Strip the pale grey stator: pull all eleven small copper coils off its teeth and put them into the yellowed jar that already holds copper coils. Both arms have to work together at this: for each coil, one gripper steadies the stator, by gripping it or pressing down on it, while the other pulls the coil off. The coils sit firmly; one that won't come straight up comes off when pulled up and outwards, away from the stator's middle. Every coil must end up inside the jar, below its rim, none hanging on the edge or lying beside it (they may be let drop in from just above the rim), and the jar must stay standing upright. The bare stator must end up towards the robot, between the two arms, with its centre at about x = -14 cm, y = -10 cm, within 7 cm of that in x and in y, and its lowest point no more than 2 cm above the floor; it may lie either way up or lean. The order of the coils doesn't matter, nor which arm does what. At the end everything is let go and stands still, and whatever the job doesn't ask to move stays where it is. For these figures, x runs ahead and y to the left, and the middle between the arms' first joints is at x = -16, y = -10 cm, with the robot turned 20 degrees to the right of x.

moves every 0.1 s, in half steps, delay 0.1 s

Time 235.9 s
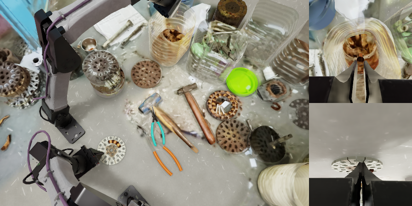C571 R452698268518597517440497580000 L519645385556570544562500421011

R508518485490500498500 L500490503
R508518485490500498500 L500490503
R508518485490500498500 L500490503
R508518485490502498500 L500492503
R508518485490502498500 L500492503
R508518485490500498500 L500492503
R508518485490500498500 L500492503
R508518485490502498500 L500492503501498499520
R508518485490502498500 L500492503501498499520
R508518485490500498500 L501492501501498499517
R508518485490500498500 L500494500
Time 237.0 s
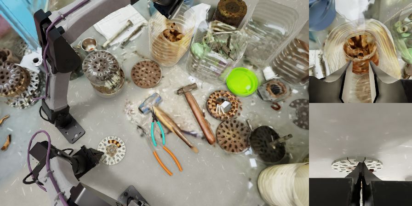C571 R452698268518597517440497580000 L519644385556570544561500421030

R508518485490502498500 L500496500
R508518485490500498500 L500496500
R508518485490500498500 L500496500
R508518485490500498500 L493486495503498497500
R508518485490502498500 L483478491503496494500
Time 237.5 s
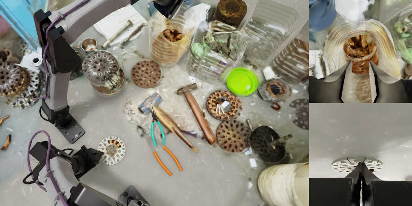C571 R452698268518597517440497580000 L519644385557569544561500421030

R508518485490502498500 L469476477500496497500
R508518485490500498500 L458486465
R508518485490500498500 L442500448494498505500
R508518485490502498500 L430512431490496507500
R508518485490502498500 L414514408487496506500
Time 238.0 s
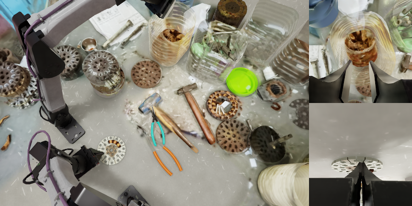C571 R452698268518597517440497580000 L510637378558568545562500421030

R508518485490500498500 L405512389484496503500
R508518485490500498500 L393520362480496502500
R508518485490502498500 L389530339477496502500
R508518485490502498500 L394552318473502500500
R508518485490500498500 L397566312470504500500
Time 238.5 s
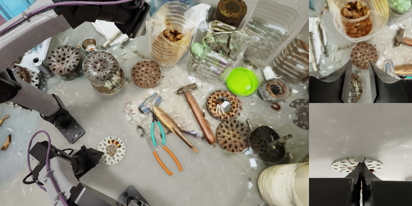C571 R452698268518597517440497580000 L488635352561567542562493421030

R508518485490500498500 L404588314469510501500
R508518485490502498500 L414598316467516503500
R508518485490502498500 L424616321466526510500
R508518485490500498500 L429626327467532514500
R508518485490500498500 L436650337469540534500
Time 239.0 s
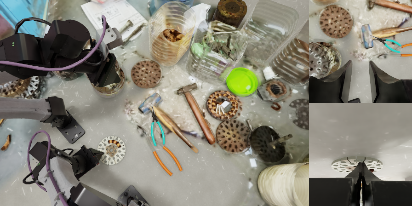C571 R452698268518597517440497580000 L471647316572566521545479413030

R508518485490500498500 L438666343473546551500
R508518485490502498500 L440668365484546571500
R508518485490500498500 L438668387495544583500
R508518485490500498500 L449644420505534582500
R508518485490500498500 L456622440512528576500
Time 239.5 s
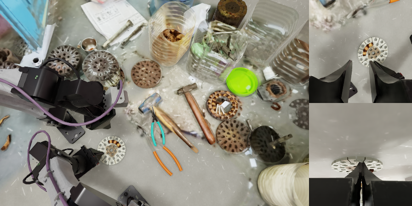C571 R452698268518597517440497580000 L464673288548587491518481403030

R508518485490502498500 L461602460515518567500
R509518483490502498500 L463586468517514560500
R508518485490502498500 L470568482516508550500
R508518485490500498500 L474556489515506543500
R508518485490500498500 L473544497512504535500
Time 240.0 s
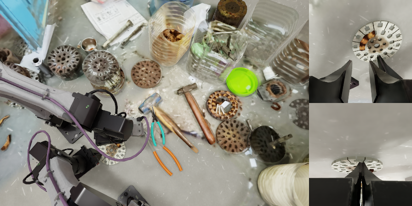C571 R452698268518597517440497580000 L461689282515599495511493401030

R508518485490502498500 L475534499510502529500
R508518485490500498500 L483524496506502516500
R508518485490500498500 L493518493501502507500
R508518485490500498500 L490516492503502506500
R508518485490502498500 L485516495502502509500
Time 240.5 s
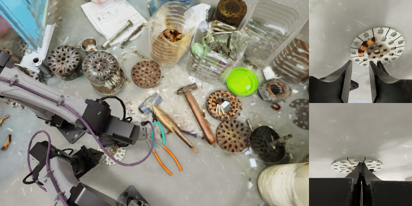C571 R452698268518597517440497580000 L464691280513599495510494401030

R508518485490502498500 L475516499504502513500
R508518485490502498500 L470516500505502514500
R508518485490500498500 L467516503505502517500
R508518485490500498500 L466516501505502517500
R508518485490502498500 L466516501505502517500
R508518485490502498500 L467516503505500517500
R508518485490500498500 L466516501505500517500
R508518485490500498500 L467516503505500517500
R508518485490502498500 L467516503505502517500
R508518485490502498500 L467516503505502517500
R508518485490500498500 L466516504505502517500
R508518485490500498500 L466520504506502516500
R508518485490502498500 L463522504506502516500
R508518485490500498500 L457526506506502519500
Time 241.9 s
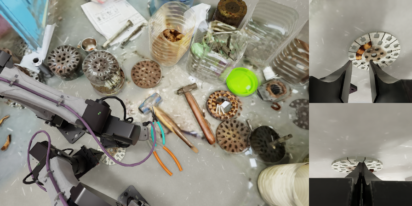C571 R452698268518597517440497580000 L465691280516599494510493401030

R508518485490500498500 L449530506506504522500
R508518485490502498500 L442534507507504523500
R509518483490502498500 L440536508507504526500
R509518483490500498500 L455534503509504527500
R508518485490502498500 L470532500509504527500
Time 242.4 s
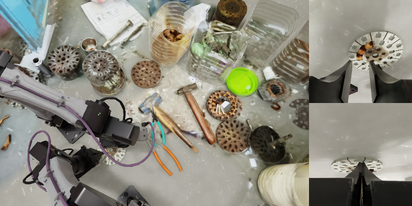C571 R452698268518597517440497580000 L464693280514599495510494401030

R508518485490500498500 L470540500511504530500
R508518485490502498500 L472538499511504530500
R508518485490500498500 L476526500506502522500
R508518485490500498500 L479516503504502513500
R508518485490500498500 L477510505502502511500
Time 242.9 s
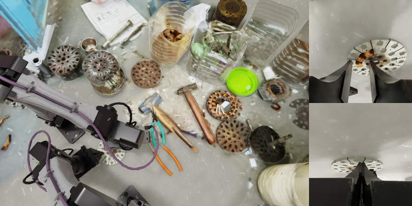C571 R452698268518597517440497580000 L464697280508600497509496401030

R508518485490502498500 L474510504504502513500
R508518485490502498500 L470510506505502514500
R508518485490502498500 L470510506505502514500
R508518485490500498500 L470510506505502514500
R508518485490500498500 L470510506505502514500
R509518483490502498500 L470510506505502514500
R508518485490500498500 L470510506505502514500
R508518485490500498500 L473510506505502514500
R508518485490500498500 L473510506505500514500
R508518485490502498500 L473510506504500513500
R508518485490502498500 L473510506504500513500
R508518485490502498500 L473510506504500513500
R508518485490500498500 L473510506504500513500
R508518485490500498500 L473510506504500513500
R508518485490500498500 L474510507504500513500
R508518485490502498500 L474508507504500513500
R508518485490500498500 L474508507504500513500
R508518485490500498500 L474508507504500513500
R508518485490502498500 L478498506503500506500
R508518485490502498500 L481486506499500499500
R508518485490500498500 L474482507500500500500
R508518485490500498500 L471480507501500501500
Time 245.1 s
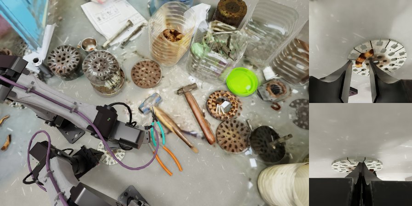C571 R452698268518597517440497580000 L462697280507600497509497400030

R509518483490502498500 L484482503500502503500
R509518483490502498500 L490488501501502504500
R508518485490500498500 L499494499501502504500
R508518485490500498500 L507500496501502504500
R508518485490502498500 L513504494
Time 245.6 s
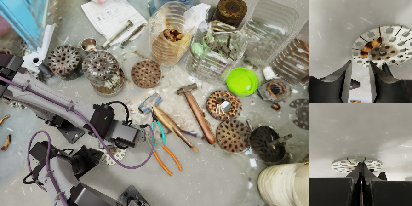C571 R452698268518597517440497580000 L458697282500600499509499400030

R509518483490502498500 L517502492501502501500
R508518485490500498500 L519500491500502500500
R508518485490500498500 L519504491500502500500
R508518485490500498500 L522506491497500494500
R508518485490502498500 L524506491496500490500
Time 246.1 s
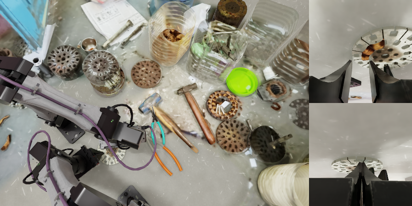C571 R452698268518597517440497580000 L458697282495600501509502400030

R508518485490500498500 L524506491496500490500
R509518483490500498500 L524506491496500490500
R509518483490502498500 L524506491496500490500
R508518485490502498500 L524506491496500490500
R508518485490502498500 L524506491496500490500
R508518485490500498500 L523506490496500490500
R508518485490500498500 L522506491496500490500
R508518485490500498500 L522504491496500490500
R508518485490502498500 L522506491498500491500
R508518485490500498500 L522506491496500490500
R508518485490502498500 L522504491496500490500
R508518485490502498500 L522504491496500490500
R509518483490500498500 L522506491498500491500
R508518485490500498500 L522506491498500491500
R508518485490500498500 L522504491496500490500
R508518485490502498500 L510496496499500496500
R508518485490502498500 L500488500500500500500
R508518485490500498500 L500482500
R508518485490500498500 L503478500
R508518485490502498500 L503480500
R509518483490502498500 L503480500
R508518485490500498500 L500480500
R508518485490500498500 L500480500
R508518485490502498500 L500480500
R508518485490502498500 L500480500
R508518485490500498500 L500480500
R508518485490500498500 L499482501
R508518485490502498500 L494486503
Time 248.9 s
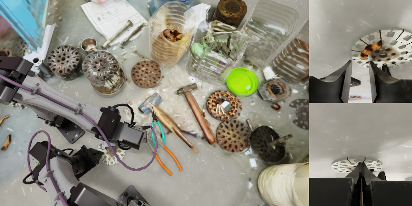C571 R452698268518597517440497580000 L459696281496600501509501400030

R508518485490502498500 L494490503
R508518485490500498500 L496492501
R508518485490500498500 L499492501
R508518485490502498500 L499492501
R508518485490502498500 L499492501
R508518485490500498500 L499492501
R508518485490500498500 L499492501
R508518485490502498500 L499492501
R508518485490502498500 L499492501
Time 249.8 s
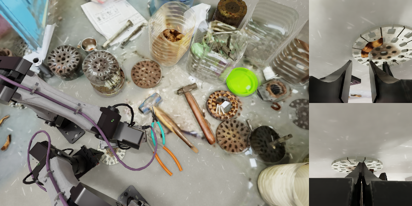C571 R452698268518597517440497580000 L458695282495600501509501400030

R508518485490500498500 L500496500
R508518485490502498500
R508518485490500498500
R508518485490500498500
R508518485490502498500 L509502498497500494500
R508518485490500498500 L516506494496500487500
R508518485490502498500 L520506492494500484500
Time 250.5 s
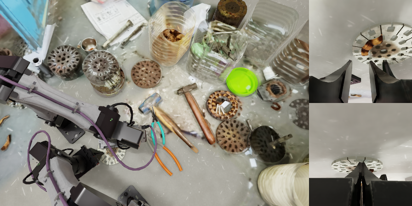C571 R452698268518597517440497580000 L458695281496600501509501400030

R508518485490502498500 L523510490494502481500
R508518485490500498500 L519520491495502486500
R508518485490500498500 L515528492496502490500
R508518485490500498500 L519526491497502494500
R508518485490502498500 L523524490
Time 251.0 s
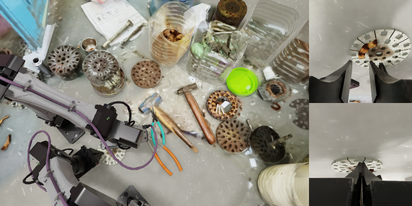C571 R452698268518597517440497580000 L462695280504600498509498400030

R508518485490500498500 L519526491500502500500
R508518485490500498500 L517528492501502504500
R508518485490500498500 L507522496501502504500
R508518485490502498500 L497516500501500504500
R508518485490502498500 L494512500
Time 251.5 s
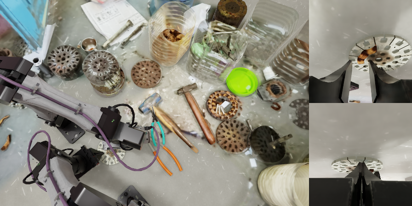C571 R452698268518597517440497580000 L462697280500600499509499400030

R508518485490500498500 L494512500
R508518485490500498500 L494512500
R508518485490502498500 L494512500
R508518485490502498500 L494512500
R508518485490500498500 L494512500
R509518483490502498500 L494512500
R508518485490502498500 L497510500
R508518485490500498500 L501508499
R508518485490500498500 L503506497
R508518485490500498500 L501506499
